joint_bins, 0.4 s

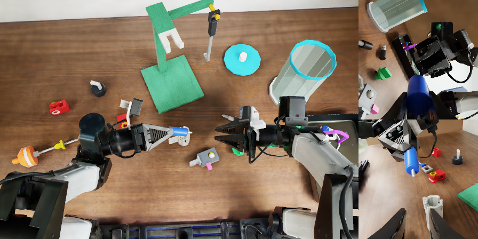R joints -5 81 32 -19 -79 -61, 239 -99 164, 15 97 -17, 98 -17 -11, 23. L joints -14 86 18 56 66 -54, 245 32 176, 18 -98 -9, -38 -15 91, 21. Camera -1 5 890, 36 0 -93, -4 -100 -1

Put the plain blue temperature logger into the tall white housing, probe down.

104 85 132 84 167 154 61 114 94 158 4 90 217 0
